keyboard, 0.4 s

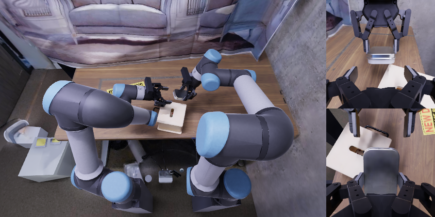R 93 869 612, -42 91 -8, -19 0 98, 60. L 11 859 597, 89 42 18, 20 1 -98, 85. Camera 1057, -2 86 51, 100 3 0

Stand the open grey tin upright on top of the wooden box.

R> x40 L> d11 f5 w3
